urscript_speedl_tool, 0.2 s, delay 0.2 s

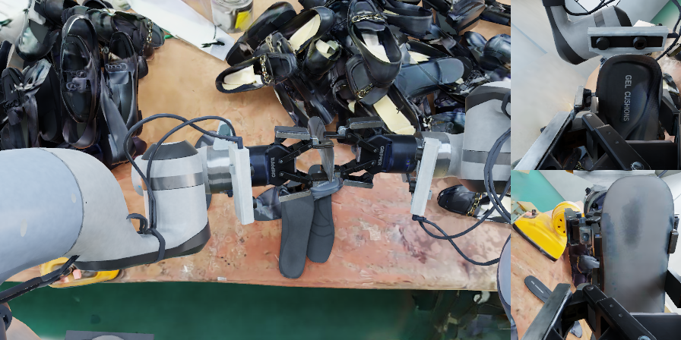R 134 672 333, -100 0 3, 2 -76 64, 66. L 134 648 304, 100 -1 8, 6 76 -65, 61. Camera 952, 0 92 40, 100 0 0

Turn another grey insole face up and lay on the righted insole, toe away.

speedl(in_tool([0.000, 0.000, 0.000, 0.00, 0.00, 0.00]), a=5) # right
rq_move(1) # right
speedl(in_tool([-0.004, -0.002, 0.005, 0.00, 0.00, 0.02]), a=5) # left
rq_move(139) # left
